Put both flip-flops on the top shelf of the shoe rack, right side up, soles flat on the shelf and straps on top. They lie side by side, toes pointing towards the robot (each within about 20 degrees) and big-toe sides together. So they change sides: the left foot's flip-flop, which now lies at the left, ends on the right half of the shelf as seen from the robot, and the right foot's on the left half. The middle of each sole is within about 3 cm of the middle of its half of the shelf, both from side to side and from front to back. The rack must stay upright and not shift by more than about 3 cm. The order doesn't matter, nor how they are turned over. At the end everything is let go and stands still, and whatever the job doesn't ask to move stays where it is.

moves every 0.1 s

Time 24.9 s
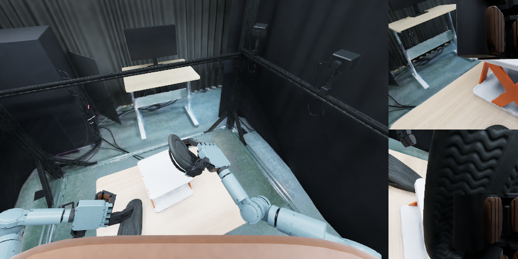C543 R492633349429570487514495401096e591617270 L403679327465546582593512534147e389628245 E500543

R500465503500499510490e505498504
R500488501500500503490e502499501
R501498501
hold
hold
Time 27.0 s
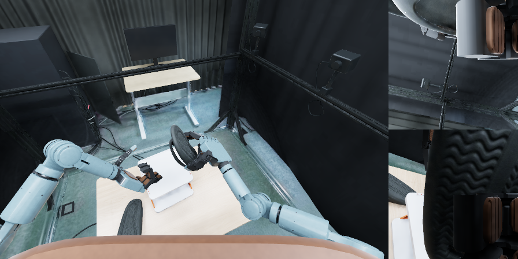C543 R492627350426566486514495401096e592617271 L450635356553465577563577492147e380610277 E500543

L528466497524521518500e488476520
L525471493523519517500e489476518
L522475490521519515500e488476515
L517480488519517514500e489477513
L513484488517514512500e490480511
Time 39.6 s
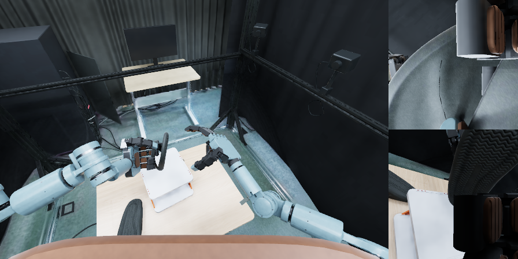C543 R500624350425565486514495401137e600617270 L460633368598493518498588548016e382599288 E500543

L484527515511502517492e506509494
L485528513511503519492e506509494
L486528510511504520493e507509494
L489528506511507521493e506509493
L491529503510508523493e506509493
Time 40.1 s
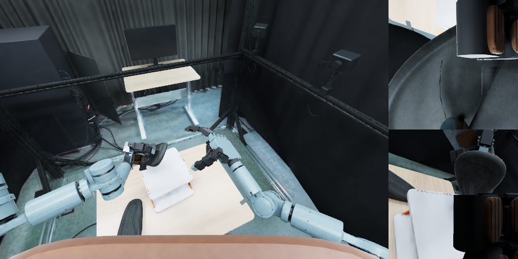C543 R500624350425565486514495401137e600617270 L452648374595528511472568568016e385604284 E500543

L492529500510509523493e507509493
L495529497509511523493e506509492
L497529494508512523493e506509492
L499529492507512523493e506508493
L500529489506512523493e507507493
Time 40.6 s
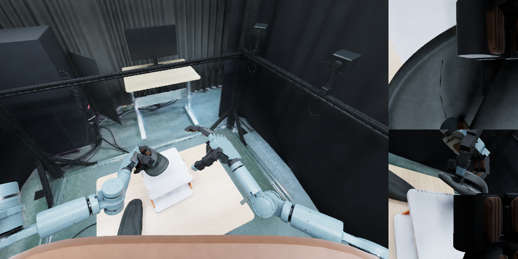C543 R500624350425565486514495401137e600617270 L450664371574567499465540585015e388609280 E500543

L501528488505513521493e505507493
L501528487505513520493e505506493
L502526487504512518493e505505494
L502523487503511517493e504505495
L501520487503510515493e503504495
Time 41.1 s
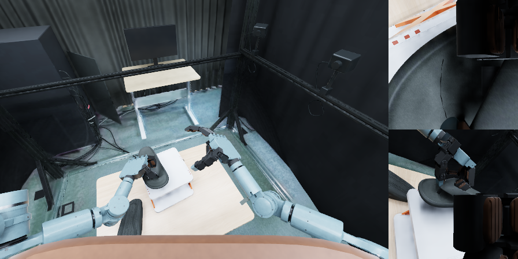C543 R500624350425565486514495401137e600617270 L451678365545589492475521595015e391612277 E500543

L501518488502509512493e503503496
L501515491501507510493e503503497
L500510494501505507493e502502497
L500505496501503503493e501501498
L500502499e501500500
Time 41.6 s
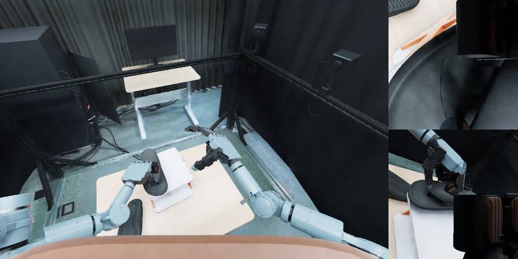C543 R500624350425565486514495401137e600617270 L451684361531594490483516597015e391613276 E500543

hold
hold
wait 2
L499501500
L499502500500499500493
L500503501
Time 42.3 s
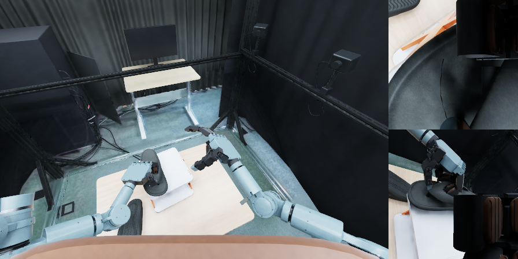C543 R500624350425565486514495401137e600617270 L451685361531595490482516597015e392613276 E500543

L500503501
L499502500500499499493
L500502500
hold
L500501500
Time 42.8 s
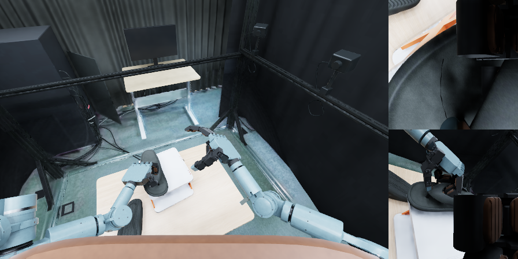C543 R500624350425565486514495401137e600617270 L451686361532594490481516597015e394614275 E500543

L499502500
L499502501500499500493
L499503501
L500502500
L500502500500499499493
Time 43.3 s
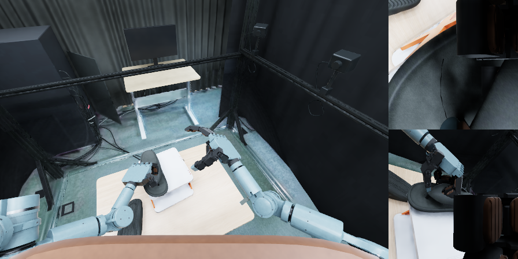C543 R500624350425565486514495401137e600617270 L451687361532594491480516597015e396614275 E500543

L499502500
L499502500
hold
hold
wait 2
L501501500
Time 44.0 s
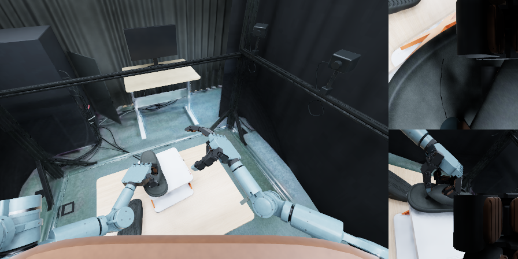C543 R500624350425565486514495401137e600617270 L450688361533594491480516597015e397614275 E500543

L501502500
L500503500501500499493
L500503500
L500503499
L500502500
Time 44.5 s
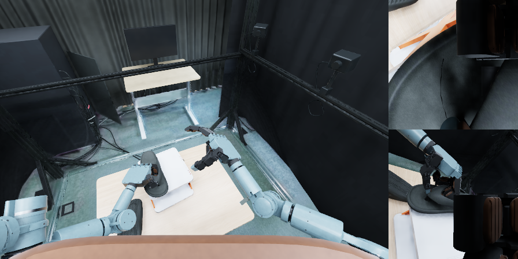C543 R500624350425565486514495401137e600617270 L450689361534594492480516597015e400614275 E500543

L500502500
L500502500
L500502500
L500502500
L501502500
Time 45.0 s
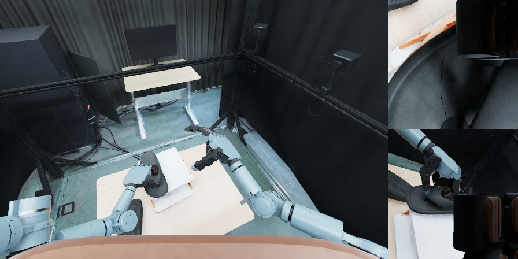C543 R500624350425565486514495401137e600617270 L451690361534594492480516597015e403614275 E500543

L500502500
L500502500
L500502500
hold
hold
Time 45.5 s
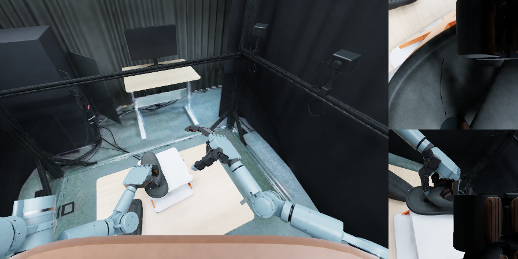C543 R500624350425565486514495401137e600617270 L451691361534594492480516597015e405614275 E500543

hold
hold
L499501499500500500514
L499502499500500500512
L498498498501497501529
L496493496503494502519
